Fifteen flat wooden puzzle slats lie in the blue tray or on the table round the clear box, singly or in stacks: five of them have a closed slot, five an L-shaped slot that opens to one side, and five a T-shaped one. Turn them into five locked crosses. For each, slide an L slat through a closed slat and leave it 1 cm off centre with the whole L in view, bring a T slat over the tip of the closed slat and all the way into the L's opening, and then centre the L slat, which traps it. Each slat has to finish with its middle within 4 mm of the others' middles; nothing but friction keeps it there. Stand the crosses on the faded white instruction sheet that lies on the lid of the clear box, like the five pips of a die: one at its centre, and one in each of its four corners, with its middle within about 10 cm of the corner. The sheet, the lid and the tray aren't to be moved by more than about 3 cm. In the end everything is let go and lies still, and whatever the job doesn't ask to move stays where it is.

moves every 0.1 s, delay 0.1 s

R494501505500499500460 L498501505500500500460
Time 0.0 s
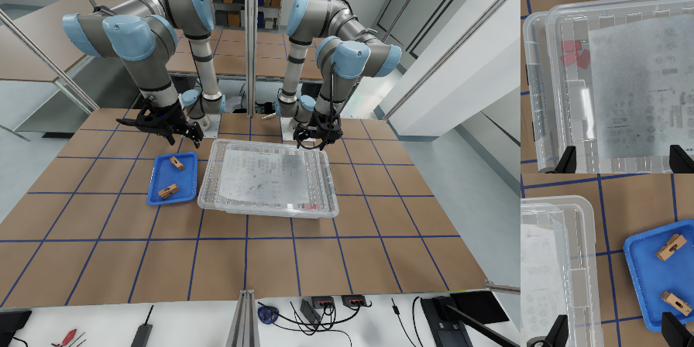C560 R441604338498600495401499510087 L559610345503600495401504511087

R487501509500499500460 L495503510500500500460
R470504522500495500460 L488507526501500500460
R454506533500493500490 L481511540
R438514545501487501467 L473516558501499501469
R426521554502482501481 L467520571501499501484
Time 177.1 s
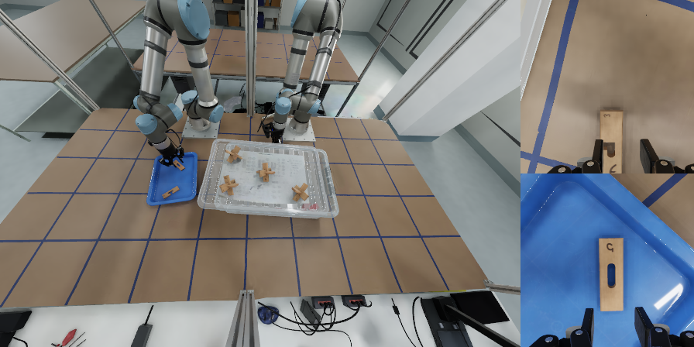C560 R391686371500600500564500577043 L539687414500600500468500595038

L537500504500502500500
L533500504
L528500504
L518500503
L511500502
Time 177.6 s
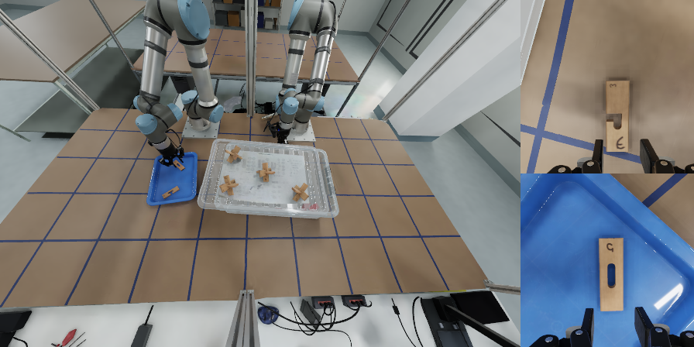C560 R391686371500600500564500577043 L549687415500600500470500595038

L506500501
L503500500
hold
hold
hold
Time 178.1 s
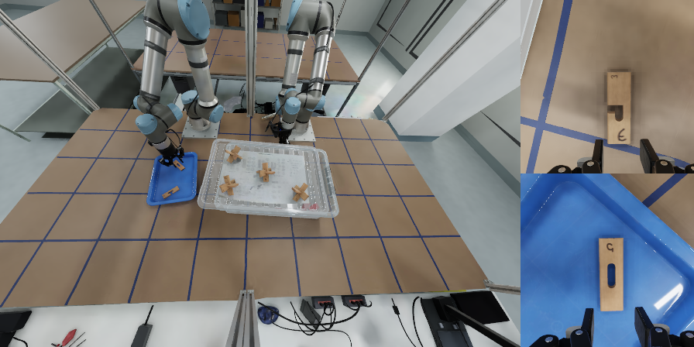C560 R391686371500600500564500577043 L551687415500600500470500595038

hold
R500504500 L500506500
R500508500 L500512500
R500518500 L500523500500501500500
R500527501 L500531500
R500529501 L500531500
R500529501 L500527500
R500524501 L500520500
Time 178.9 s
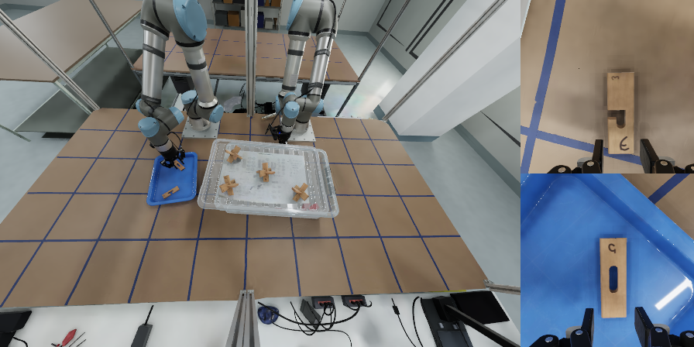C560 R391691370500600500564500577043 L551694415500600500471500596038

R500520501 L500514500
R500514501 L500509500
R501510501 L500506500
R501507501500500500492 L500503500
R501505501500500500492
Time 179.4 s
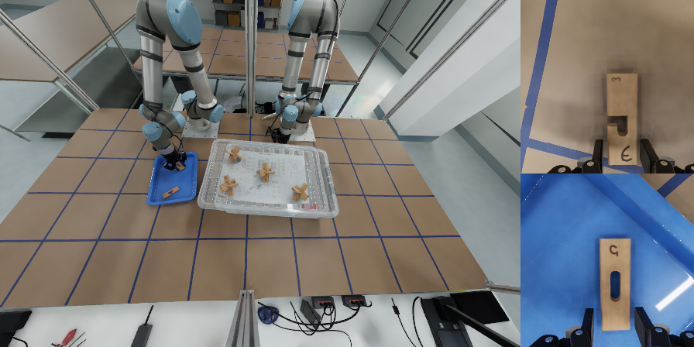C560 R391696370500600500564500577043 L551698415500600500471500596038

R501504501500500500460 L500501500500500500461
R500503501501500500460 L500501500500500500461
R500502501501500500463 L500500500500500500461
R500501501501500500465
R500501501501500500471 L500500500500500500472
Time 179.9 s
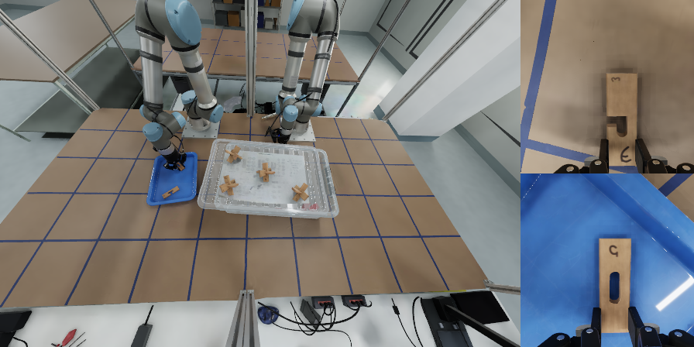C560 R391697371500600500564500577029 L551698415500600500471500596028

R501501501500500500471 L500500500500500500472
R501501501500500500471 L500500500500500500472
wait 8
R501497501 L500496500
R501493501 L500492500
R502480500 L499477500
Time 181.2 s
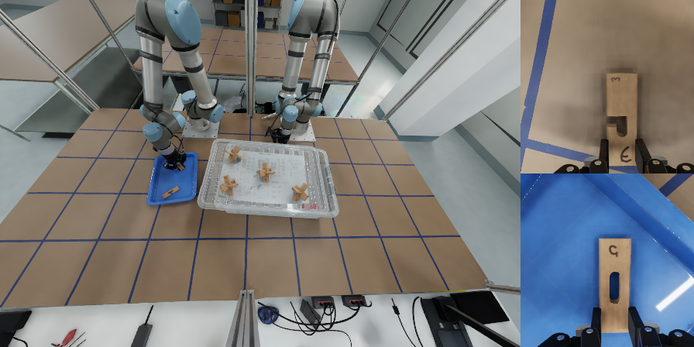C560 R391697371500600500564500577029 L551698416500600500471500596028

R502468499 L499462498
R508447496502498497490 L498440498499497500490
R514430493503497495490 L498422498499495500490
R525415489506495491490 L496406497499492500490
R535405485508494488490 L494395496500489500490
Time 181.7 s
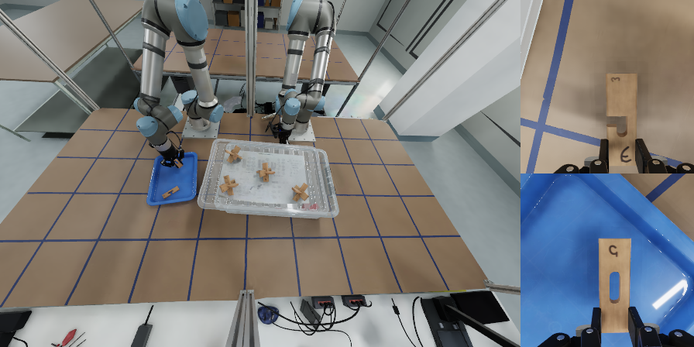C560 R392686370502600501563498578029 L550685415500600500469500595028

R545404481511493485490 L489388493500486500490
R553405479513492483490 L485385491500484500490
R561407476515492481490 L477383484500481500490
R567409474517492480490 L470382479500479500490
R574412473520492480490 L460389471500479500490
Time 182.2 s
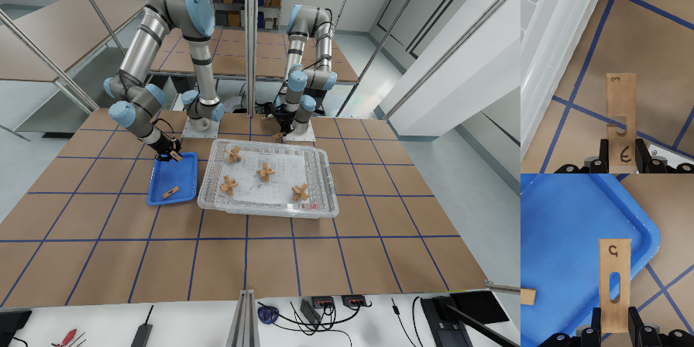C560 R406657363517598513555480581029 L547652412500600500455500589028

R578414472522492480490 L451397464500479500490
R581419473523492481490 L441411455500479500490
R581423473524493482490 L432423449500480500490
R585426474525494483490 L423439442500481500490
R588428475526494484490 L417452437500482500490
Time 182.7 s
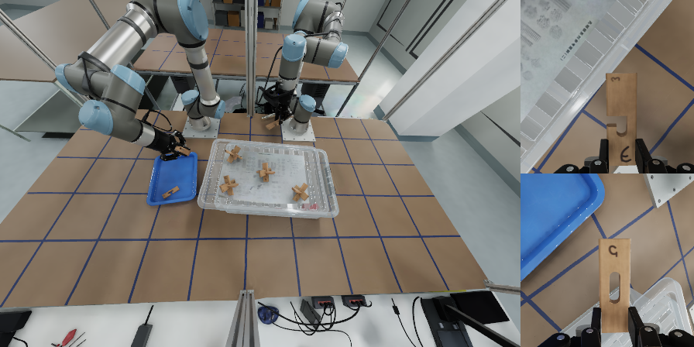C560 R428632355534587536541452577029 L532623400500600500437500578028

R590433477527495486490 L417466437500484500490
R591437479526495488490 L419477439500487500490
R596441484526496490490 L433486450500491500490
R600445487526496492490 L446492460500494500490
R604454498525497494490 L464496474500496500490
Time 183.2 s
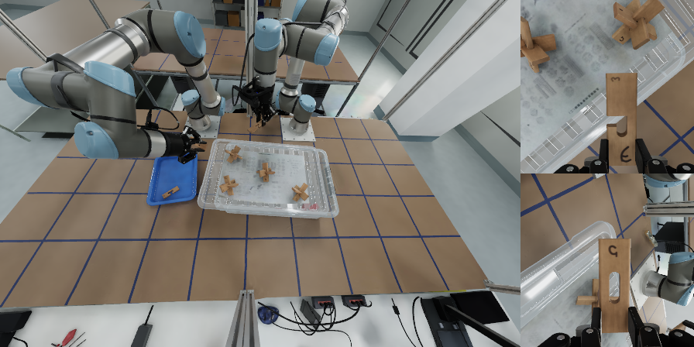C560 R455612348543568559529428563029 L509612382500600500426500567028

R606463508524497495490 L478498484
R597477519520498497490 L488499491
R588489527516498498490 L494499496
R568498529511499499490 L497500498
R551504528508499499490
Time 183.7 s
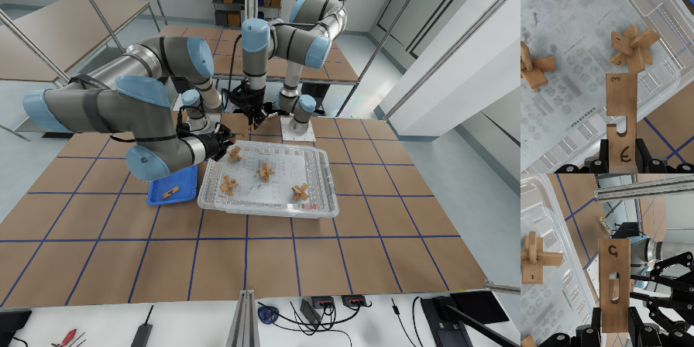C560 R485601350544551574523414545029 L502611377500600500424500565028

R533505520505500499490
R519505513503500500490
R510503508
R505501504
R503501502
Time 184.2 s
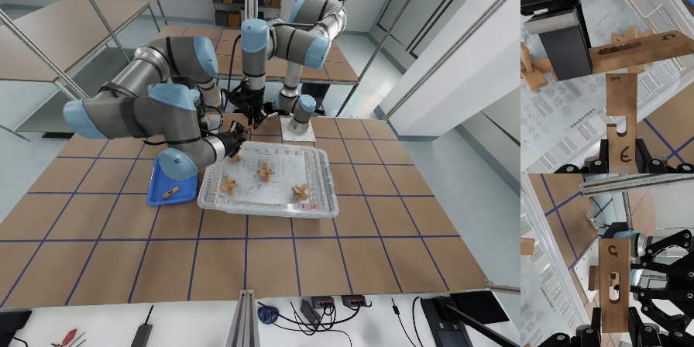C560 R495602356544547577523412541029 L501611377500600500424500565028

R502500501
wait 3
R501503501
R501505501
R501511501
R501515501499500500490
R501516501
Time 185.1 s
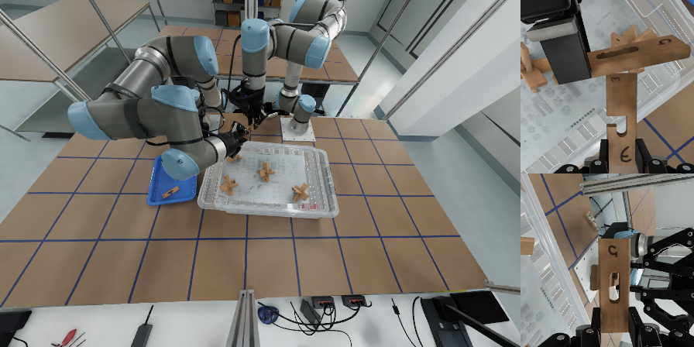C560 R495604356544547577523412541029 L501611377500600500424500565028

R501515501
R502513502
R502512503
R502510503
R502508504
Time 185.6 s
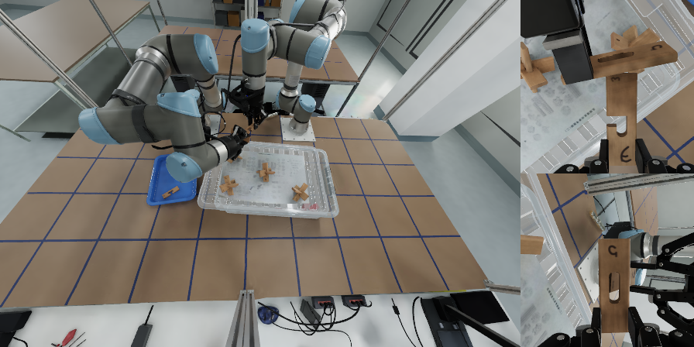C560 R496608356544548576523412542029 L501611377500600500424500565028

R501507503
R500506502
R499505502
R498505501
R498504501502501498490
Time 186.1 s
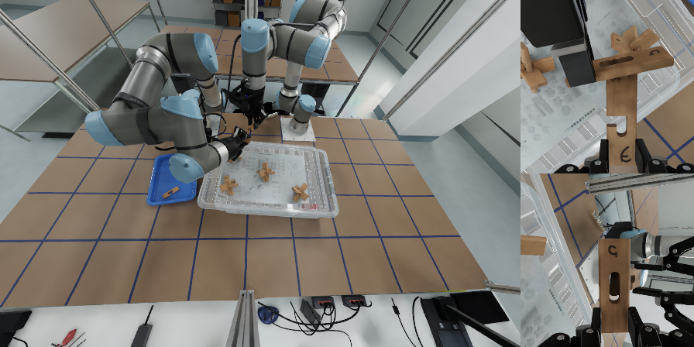C560 R496610357544548576523412542029 L501611377500600500424500565028

R497504500505503496490
R497504500511505493490
R496504500516508490490
R497504500520509487490
R497504501522511485490
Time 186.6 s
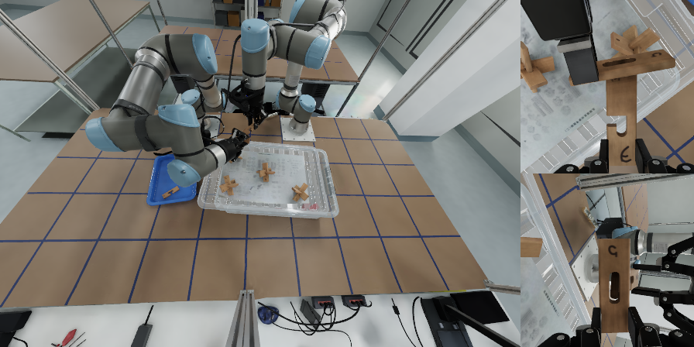C560 R496611358549539578520408534029 L501611377500600500424500565028

R499503500523511484490
R500501500523511484490
R501500500520510485490
R501499500517508487490
R502499500512506490490
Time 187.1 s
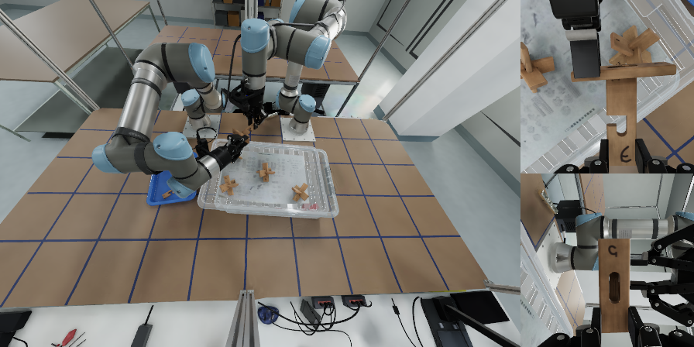C560 R495611358561513578507401511029 L501611377500600500424500565028

R502498500509504493490
R502499500506503496490
R501499500503502498490
hold
hold
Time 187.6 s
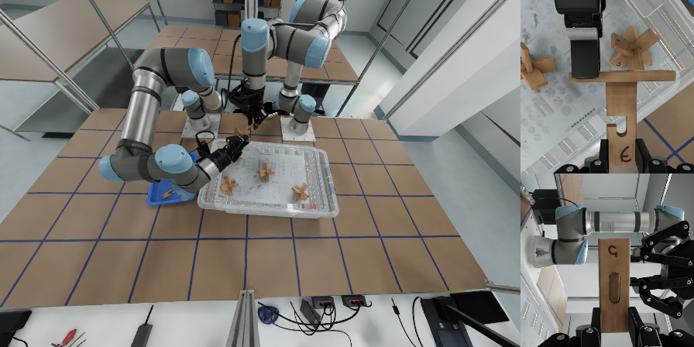C560 R496611358565502576500400502029 L501611377500600500424500565028

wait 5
R501500501
R502500503
R505500506
R508500509
R511500512
R513500515
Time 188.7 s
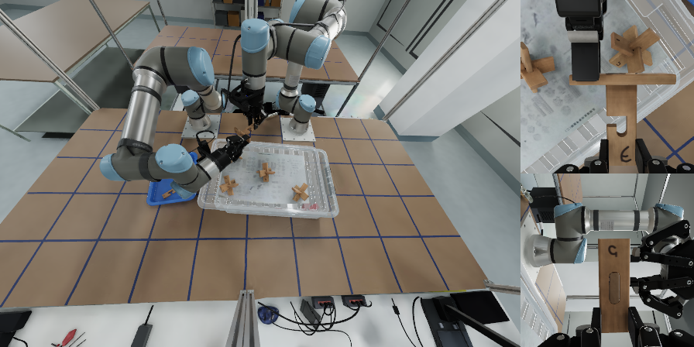C560 R497611359566501575500400502029 L501611377500600500424500565028

R514501515
R514501515
R512501513
R509500511
R506500507500500500514
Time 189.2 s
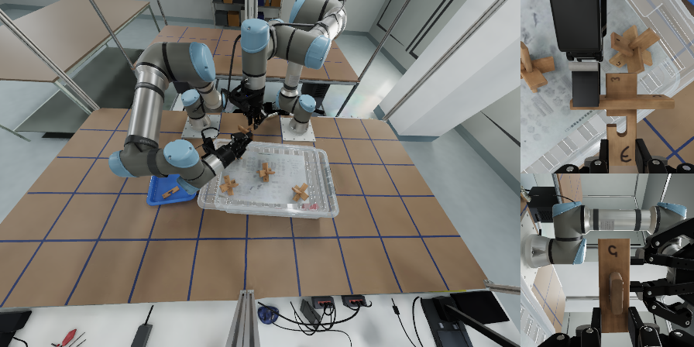C560 R500611363566501575500400502029 L501611377500600500424500565028

R504500505500500500514
R503500503500500500514
R502500502500499500514
R502500501500499500512
hold
